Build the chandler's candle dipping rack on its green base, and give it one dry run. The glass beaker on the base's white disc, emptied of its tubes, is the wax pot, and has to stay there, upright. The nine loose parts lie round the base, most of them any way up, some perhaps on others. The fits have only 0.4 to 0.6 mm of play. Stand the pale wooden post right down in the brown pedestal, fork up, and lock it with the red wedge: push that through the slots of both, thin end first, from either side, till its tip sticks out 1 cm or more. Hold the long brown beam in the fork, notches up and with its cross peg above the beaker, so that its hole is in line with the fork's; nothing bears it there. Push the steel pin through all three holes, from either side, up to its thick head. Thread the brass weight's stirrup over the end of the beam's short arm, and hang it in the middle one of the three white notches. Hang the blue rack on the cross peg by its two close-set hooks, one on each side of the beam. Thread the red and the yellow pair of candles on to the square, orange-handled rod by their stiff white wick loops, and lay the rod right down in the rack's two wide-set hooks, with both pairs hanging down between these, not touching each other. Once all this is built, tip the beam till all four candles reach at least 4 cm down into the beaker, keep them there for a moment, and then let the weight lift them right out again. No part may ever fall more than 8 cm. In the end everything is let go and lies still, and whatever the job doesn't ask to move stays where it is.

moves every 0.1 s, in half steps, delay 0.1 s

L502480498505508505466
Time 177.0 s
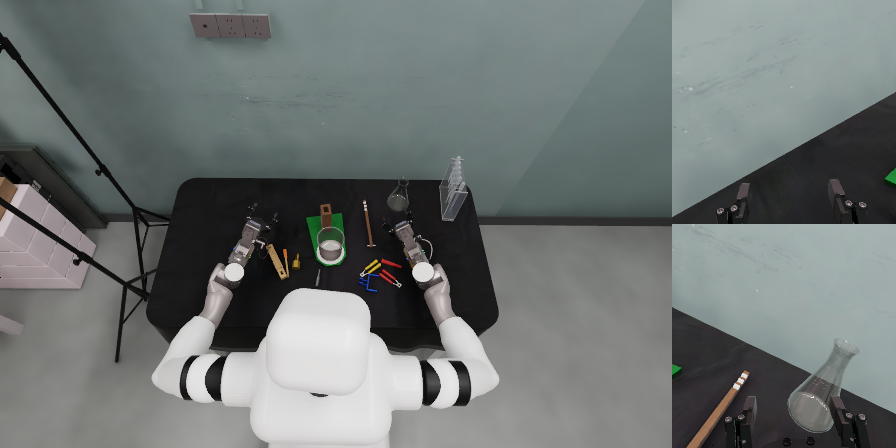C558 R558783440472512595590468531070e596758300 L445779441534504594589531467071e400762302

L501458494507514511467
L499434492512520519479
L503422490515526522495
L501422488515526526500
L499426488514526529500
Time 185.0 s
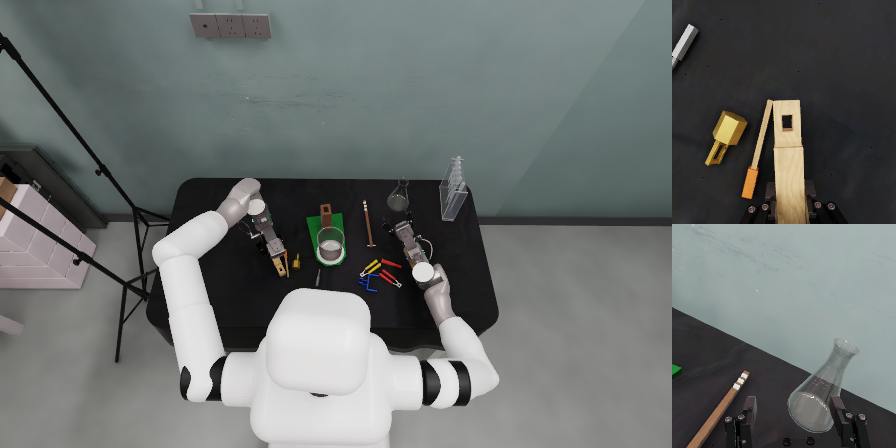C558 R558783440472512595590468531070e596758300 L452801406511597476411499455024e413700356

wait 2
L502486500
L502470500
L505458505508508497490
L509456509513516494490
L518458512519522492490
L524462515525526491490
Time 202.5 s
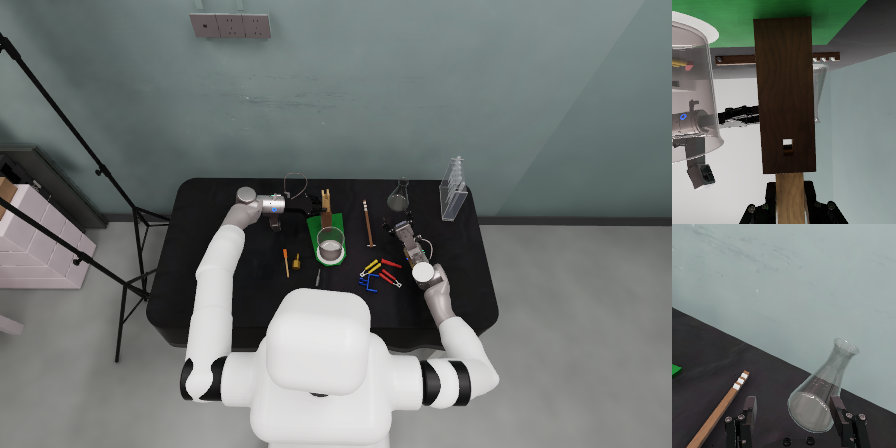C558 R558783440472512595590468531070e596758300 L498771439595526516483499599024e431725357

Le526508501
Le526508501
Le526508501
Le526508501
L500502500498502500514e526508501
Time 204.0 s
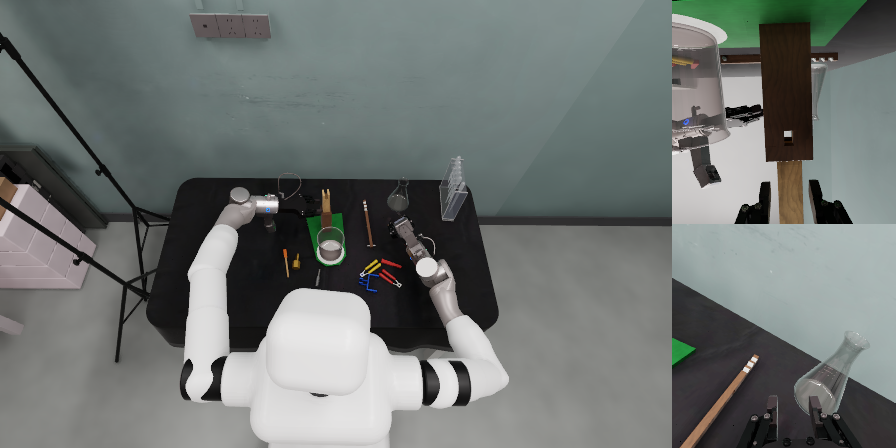C558 R558783436468528591585466540028e602754299 L492770438595526516483500599035e426724356

R499476472471486479500 L490496499
R500478470473486479500 L504500498
R500482468473488477500
R500486466471488477500
R498484466471486479500
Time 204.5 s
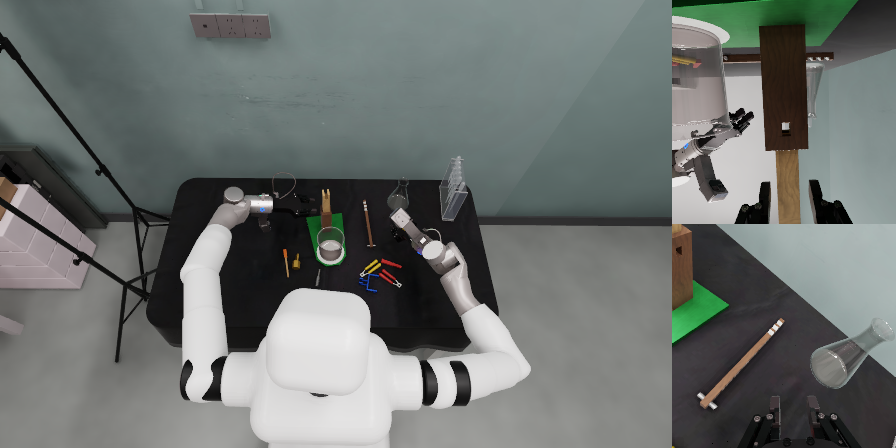C558 R558781427467559574572465560025e611743303 L489770438595526517483500599035e422723356

R500488468473486479500
R502492469475488479500
R502498468473488479500
R500500466471488479500
R502504469471488479500
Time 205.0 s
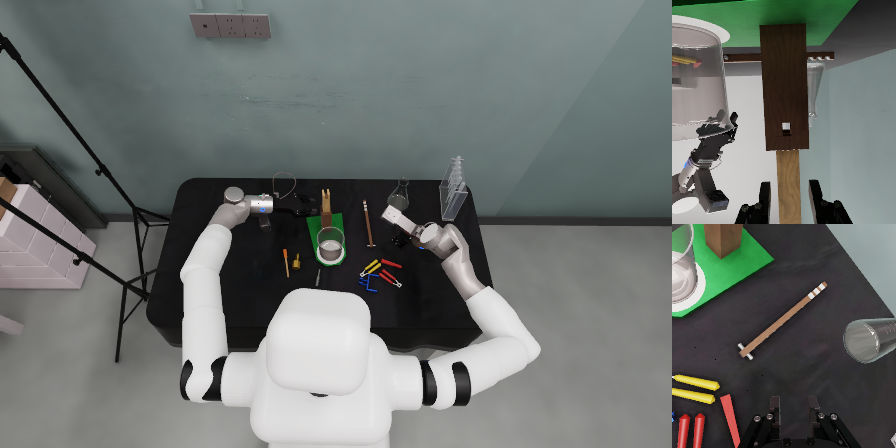C558 R557782416473582550558472577025e614733312 L489769438595526516483500599035e422723356

R503508471473488479500
R503514471473488479500
R500518470471486479500
R501524474471488479500
R501526478471488479500
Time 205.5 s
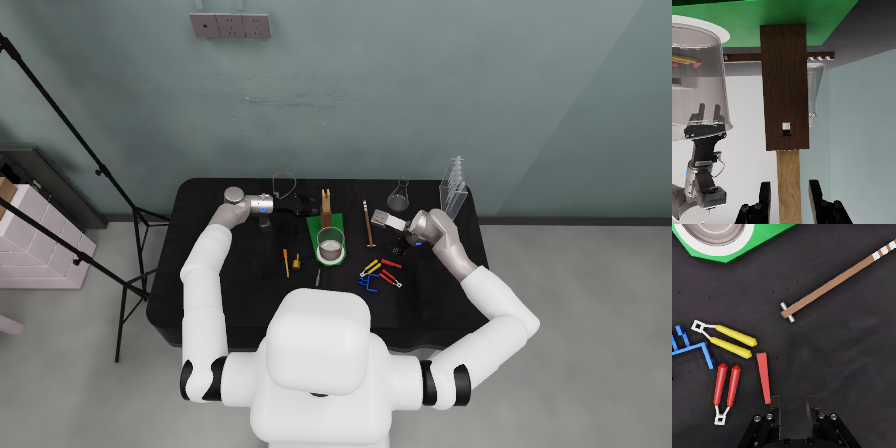C558 R558788406486596522544486589025e612725324 L489769438595526516483500599035e422723356

R501516490482492486500e484462538
R500514498489494489500e488466532
R505518495489494489500
R501522492489494491500
R501520494491496493500
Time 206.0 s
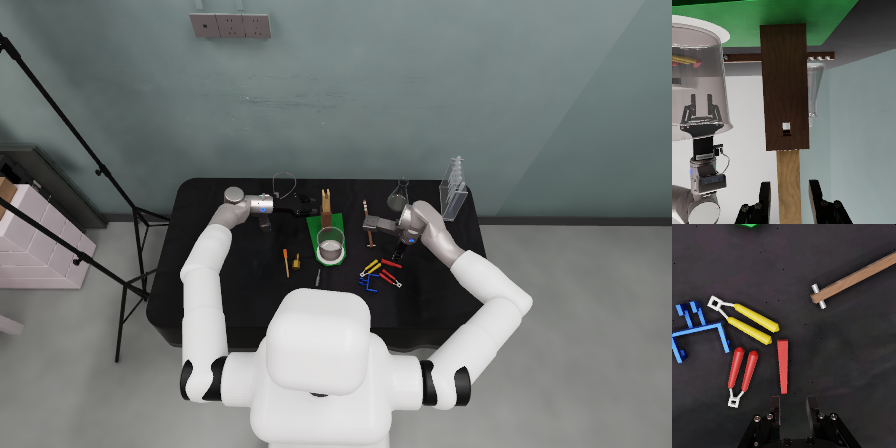C558 R558794402496600506537496593025e607718333 L489769438595526516483500599035e422723356

R500510496493498495500e490472517
R498508500e494470515
R505506505
R502510502498498498500
R500514498
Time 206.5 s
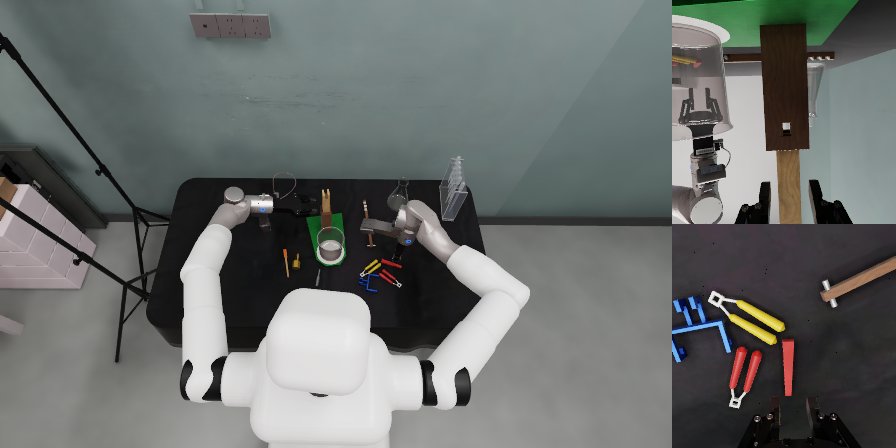C558 R558797402499600502536499593025e605715336 L489769438595526516483500599035e422723356

R500516498498498496500
R500510498e493480511
R500506498e497480508
R505496505
R500498504
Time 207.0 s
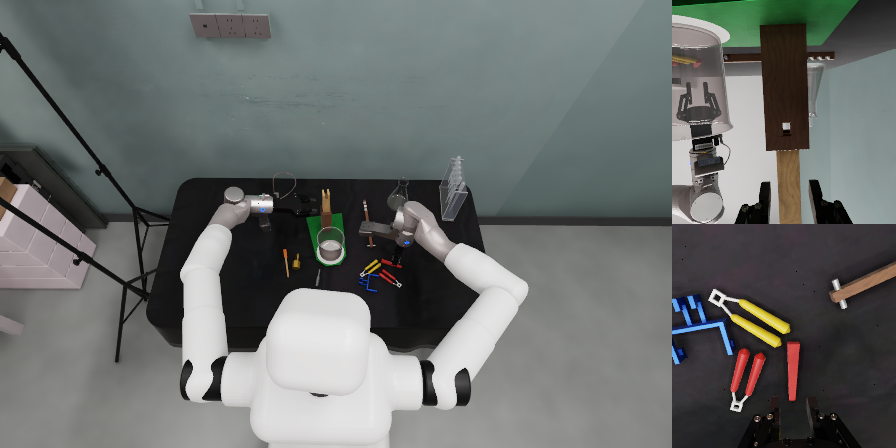C558 R558800401500600500535500594025e604713338 L489769438595526516483500599035e422723356

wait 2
R502510502
R504524500498502502500
R502534496
R500534496
R498528496
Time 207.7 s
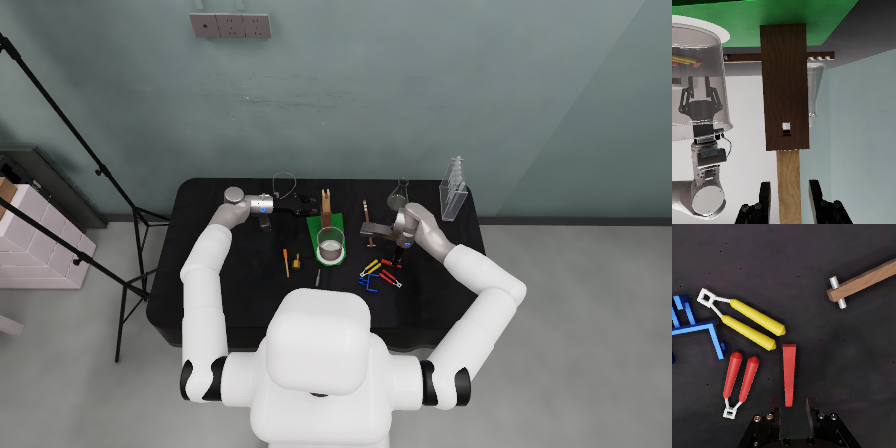C558 R559804402500600500535500594025e603714338 L489769438595526516483500599035e422723356

R498518498e497496504
R498514498e497494504
R502512502
R500514500
R500518496
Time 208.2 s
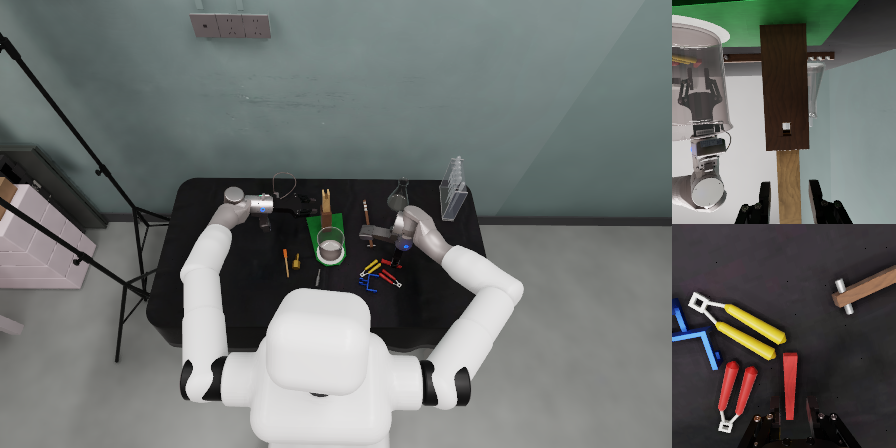C558 R559808402500600500535500594025e602715339 L489769438595526516483500599035e422723356

R500512496
R500510496
R498512498
R498510498500500500476
R498504498500500500476
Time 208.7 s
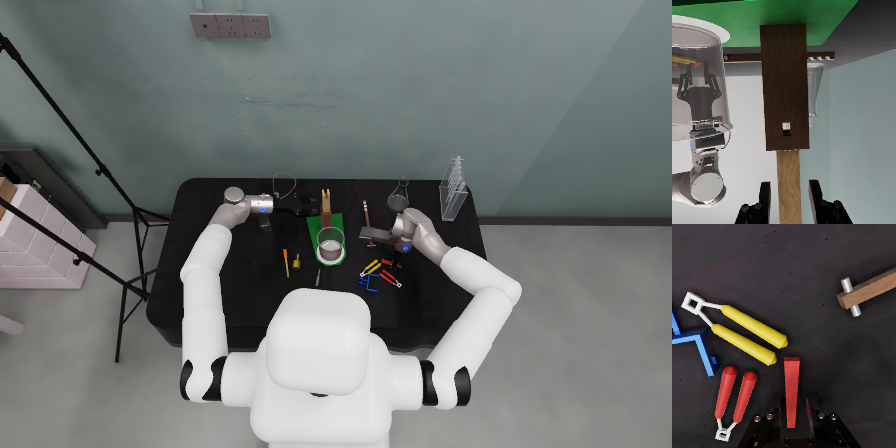C558 R559811401500600500535500594019e602717339 L489769438595526516483500599035e422723356

R498502498500500500488
R498502498500500500492
R500502496500500500492
R500502498500500500492
hold
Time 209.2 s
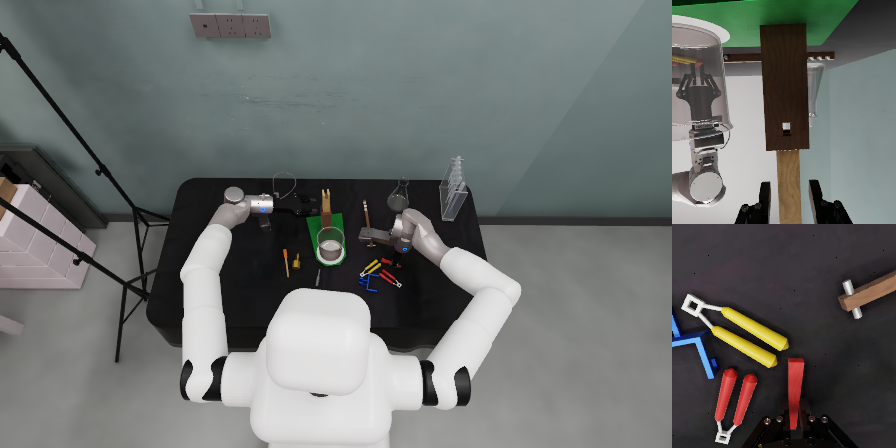C558 R559811401500600500535500594009e602717339 L489769438595526516483500599035e422723356

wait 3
R500486498 L498498500503494496495
R498472498 L496496498505486491495
R484452502504492502492 L487494494506478483494
R470440504510486501492 L485492492510474479494
R454442502514480500492 L488498487508478481494
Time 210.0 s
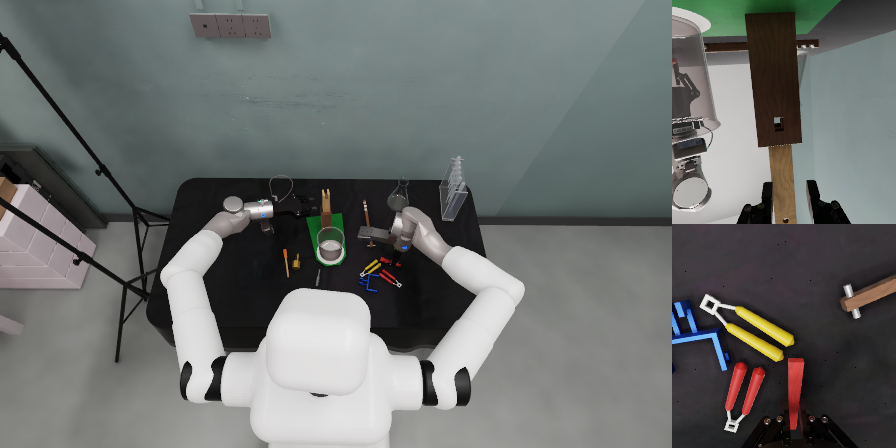C558 R558807401500600500534500594009e603715338 L489768439594518527473497596030e411721353

R443448499514478502492 L491498489506480485494
R443452497514480502492 L491498493505480487500
R441456499514482500492 L491498493503478492500
R437458498512480501492 L489500491503476494500
R435460498512480501492 L491500489502478496500
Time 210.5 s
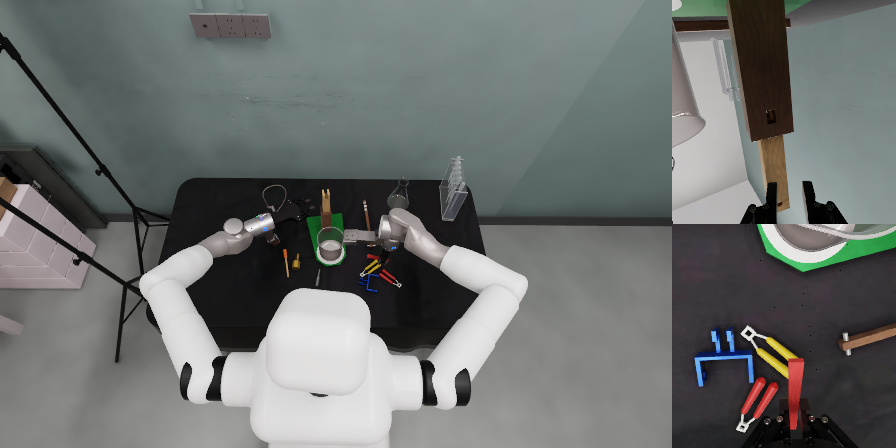C558 R543795399498599512516489598009e603710339 L486767438587503550450495587023e399722345

R435460498512482501492 L491500491500478498500
R433462498512482503492 L491496491500478498500
R431462498514480502492 L489496491500478498500
R458476499508488501492 L493498493500486500500
R455476497508488501492e484482514 L493498493498486502500
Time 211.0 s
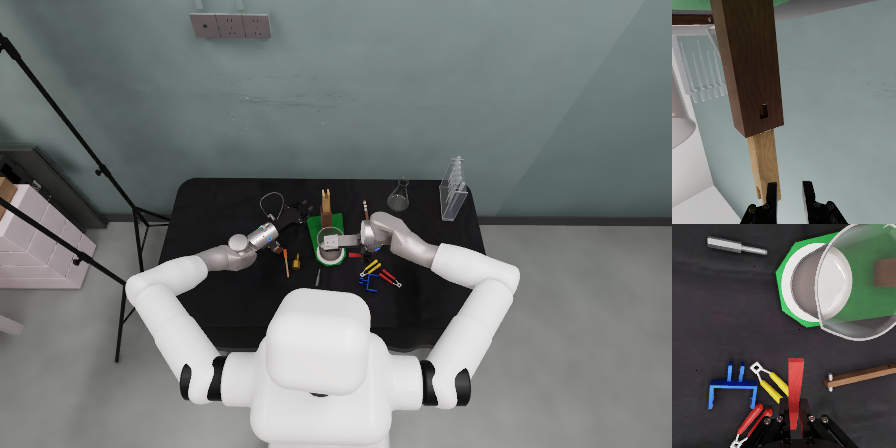C558 R529787398495598521501479598009e600708342 L484766437576501566435496576023e393720341

R443470497510486501492e476480519 L487498495497480504500
R431464494512482501492 L487498492495480505500
R457478497508488501492 L493498493496488502500
R457478497508488501492 L491496493493488507500
R443472499512484501492 L485498494489480511500
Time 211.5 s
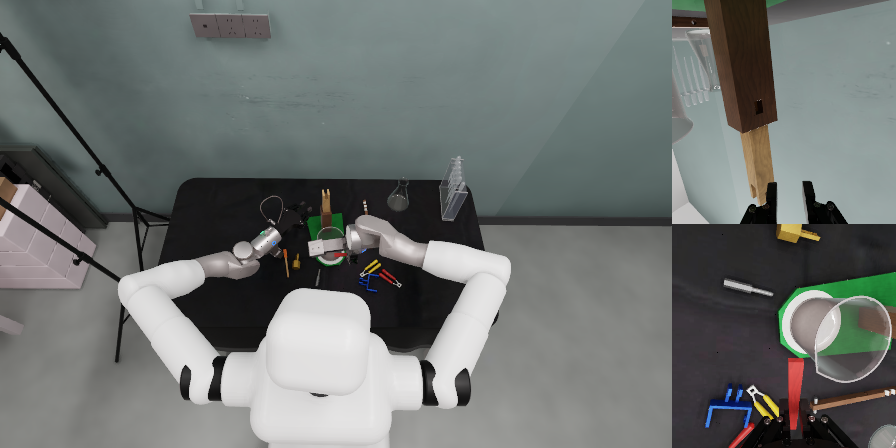C558 R516781397491596527490472596009e594705346 L482765436564505576424496565023e390717339

R431466496512480501492 L485492490491480509500
R431468496512480501492 L488492485487484510500
R429466497514480500492 L484494486483486512500
R429468493514480502492 L484490486486488514500
R457478495510488501492 L489492493493492507500
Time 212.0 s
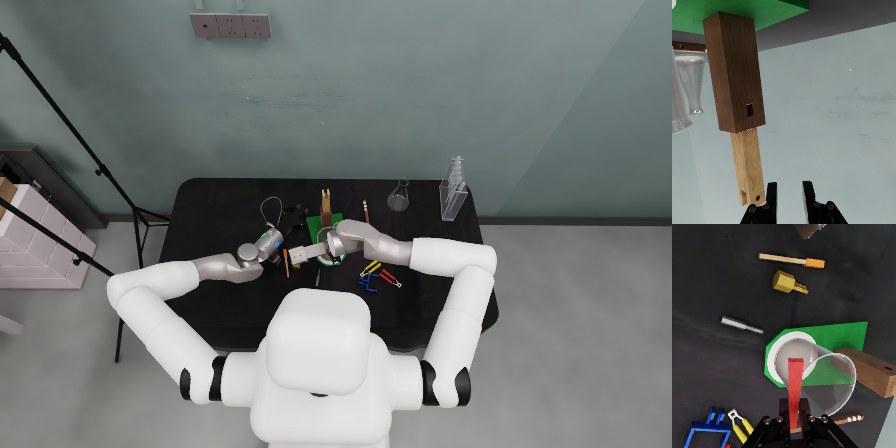C558 R499774396485593535475462589009e586703351 L479765433550522584415494552023e386711336

R457478495510486501492 L486490488487496508500
R441472497514478500492 L476494481478494515500
R443474495512478501492 L478484485483494512500
R455476497512484501492 L477482479481500510500
R460476499512484501492 L470488469471504512500
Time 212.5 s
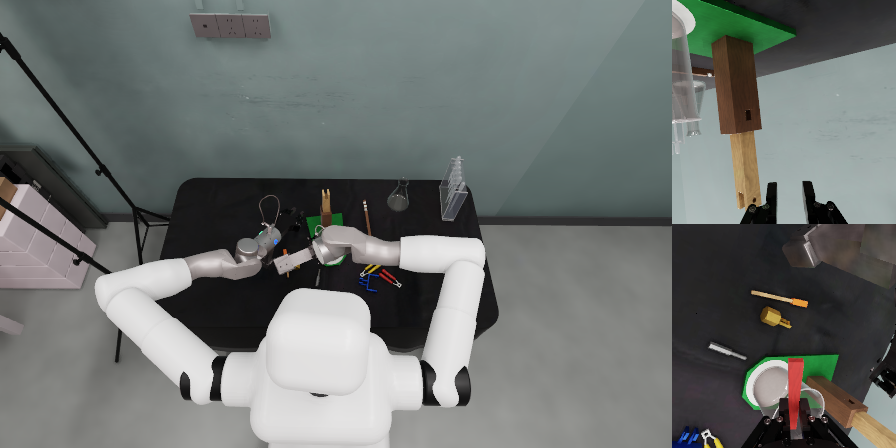C558 R487769394479589541463454581009e580701353 L475765428544540581414493550023e383705333

R473484497508488501492 L470480471473512507500
R492492499 L475480473474518503500
Re498486500 L469486480475522497500
Re498484500 L472486485481524492500
R500496502 L471492489486524488500e488508481
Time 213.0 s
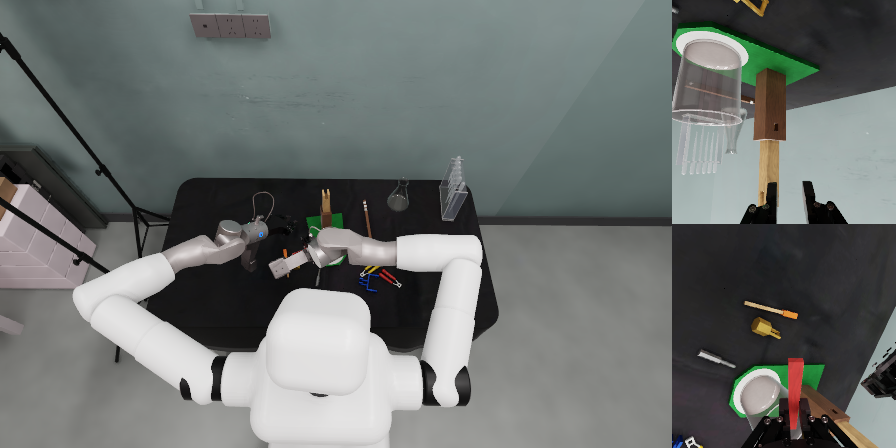C558 R483767394476587543459450577009e578699354 L471763419553559561423504563023e378699327

L476496489490524481500e490514487
L477500493493520477500
L479502492497520474500
L481506490501516472500
L481508492504512469500
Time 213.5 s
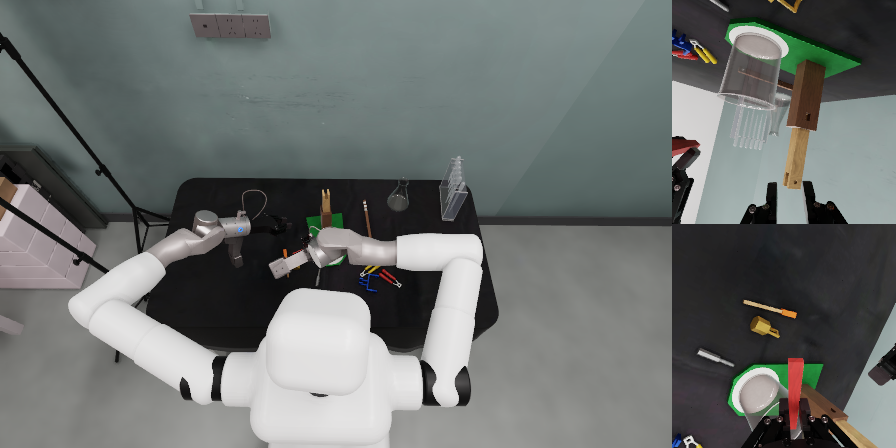C558 R483767394476587544458450576009e578698354 L468759415578548540445523580023e377702324

L483508490506510467500
L483510492506506467500
L481510474503508473500
L475508459502510482500
L470504453499508492500
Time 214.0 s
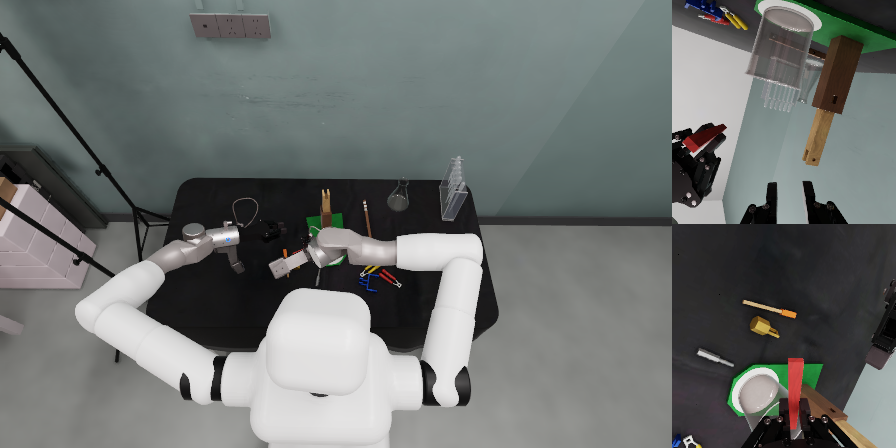C558 R483767394476587544458450576009e578698354 L465759409592522532462531587023e377708324

L470506451498508500500
L484502470456496487500
L493500493416482476500
L498502496406480473500
L498504498404480473500
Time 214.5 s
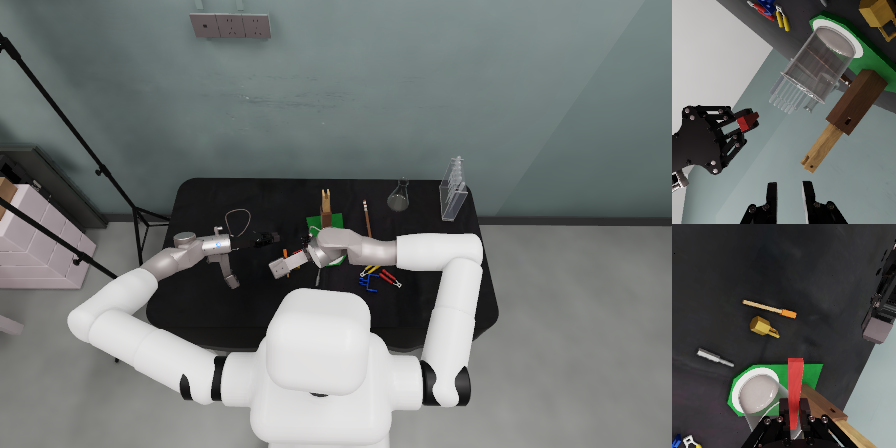C558 R483767394476587544458450576009e578698354 L461759402594520528466568565023e375708320

Re498488500 L498504498404480473500
Re498488500 L496504498406480475500e497512492
L496504498406482475500e497510492
L496502498406480473500
L496504498406480473500
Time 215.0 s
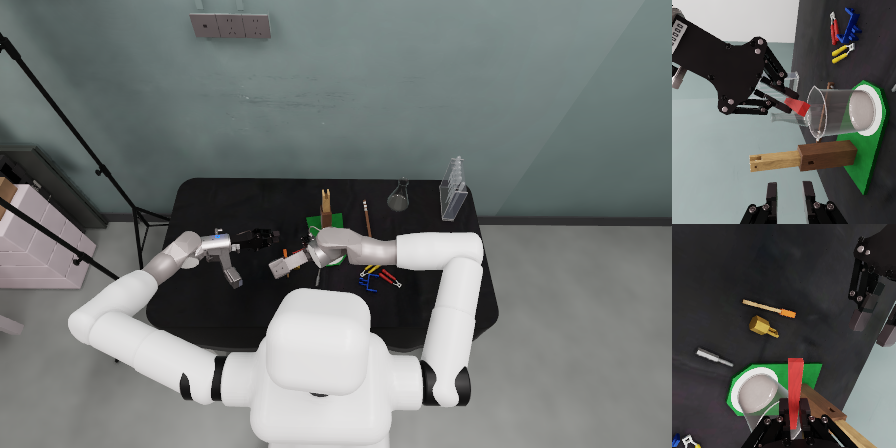C558 R483767394476586544458450576009e578697354 L461759403594521528485597480023e374709319

L497504494400480472500
L499502492391480469500
L501500490383478466500
L503500490372476461500
L504498485364476456500
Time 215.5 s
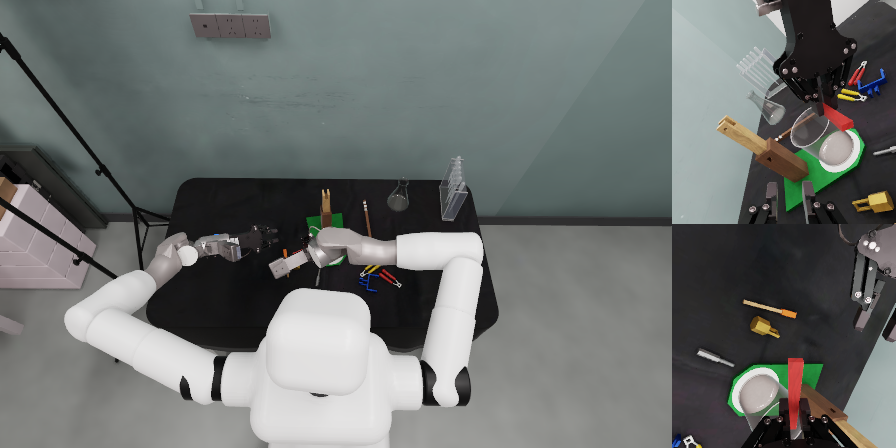C558 R483767394476587544458450576009e578697354 L460761404593522530511560421023e374706319

L504494481359476453500
L504490479359474453500e492502481
L504488481368476456500e492504481
L505486489384478460500
L502494496402480470500
